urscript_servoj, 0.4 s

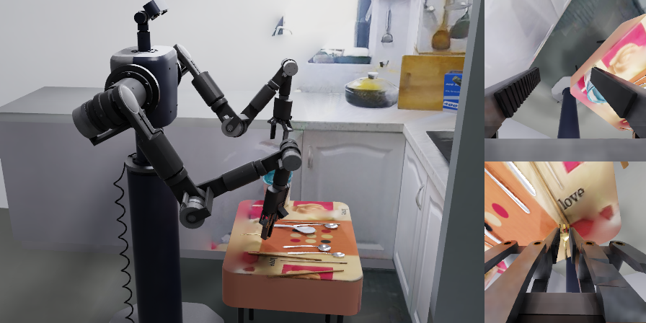R joints -62 97 88 -88 6 127 42, 434 -179 87, -20 15 -97, -55 -83 -2, 14. L joints -130 -106 88 -102 23 146 -31, 446 412 221, -9 1 -100, 65 -75 -7, 74. Camera 521 -1772 926, -10 93 -34, 99 11 0
servoj([-1.0854, 1.6911, 1.5350, -1.5393, 0.1019, 2.2152, 0.7377]) # right
rq_move(206) # right
servoj([-2.2658, -1.8505, 1.5397, -1.7808, 0.4083, 2.5455, -0.5489]) # left
rq_move(4) # left

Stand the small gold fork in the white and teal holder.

servoj([-0.9961, 1.7998, 1.0977, -1.6118, 0.0161, 2.1162, 0.8103]) # right
rq_move(255) # right
servoj([-2.2614, -1.8504, 1.5397, -1.7865, 0.4099, 2.5485, -0.5480]) # left
